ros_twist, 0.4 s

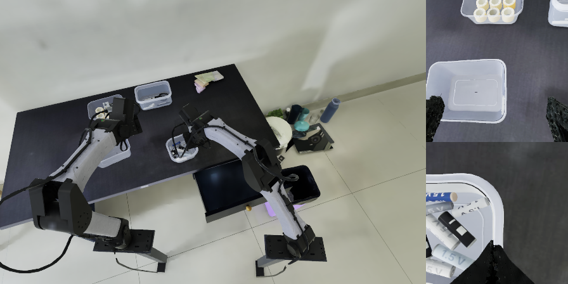R 394 82 65, 25 25 -93, 45 -89 -12, 2. L 372 359 189, 53 45 -72, 50 -85 -17, 93. Camera -122 -30 900, 53 3 -85, 4 -100 -1

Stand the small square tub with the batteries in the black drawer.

right_twist: {linear: {x: 0.000, y: 0.001, z: -0.002}, angular: {x: 0.00, y: 0.00, z: 0.00}}
right_gripper: {position: 0.000}
left_twist: {linear: {x: 0.000, y: 0.000, z: 0.000}, angular: {x: 0.00, y: 0.00, z: 0.00}}
left_gripper: {position: 0.094}
